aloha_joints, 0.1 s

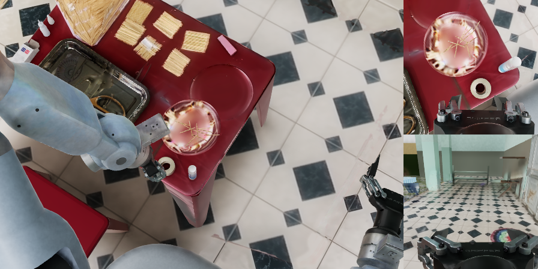R joints -73 82 33 116 6 -25 -6, 547 -221 158, 96 11 -24, 12 -99 2, 103. L joints 105 43 -31 -132 -117 12 -21, 291 251 60, 17 -10 -98, -49 -87 1, 61. Camera 122 26 1210, 23 14 -96, 52 -85 0
[1.832, 0.753, -0.545, -2.307, -2.049, 0.216, -0.372, 0.59, -1.279, 1.429, 0.571, 2.026, 0.110, -0.430, -0.106, 1.00]

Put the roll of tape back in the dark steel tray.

[1.856, 0.767, -0.575, -2.320, -2.054, 0.204, -0.399, 0.59, -1.279, 1.429, 0.571, 2.026, 0.110, -0.430, -0.106, 1.00]
